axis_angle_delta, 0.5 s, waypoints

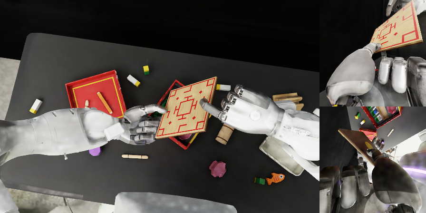R 406 -50 370, 30 54 -79, -33 -72 -61, 25, tips -48 -78 195, -45 -111 196, -26 -77 96, -8 -80 90, 10 -87 79. L 394 48 260, 40 -72 57, -35 -69 -63, 6, tips -41 88 188, -41 101 189, -25 79 99, -6 81 93, 14 87 84. Camera 257 46 1030, 19 3 -98, 18 -98 0

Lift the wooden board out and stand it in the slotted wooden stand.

right position: 0.6 0.9 -1.4; rotation: -0.04 -0.94 -0.35 0.1; gripper: 2.6; ring: 0.0 0.0 0.0
left position: 0.0 0.0 0.0; gripper: 0.0; thumb: 0.0 0.0 0.0
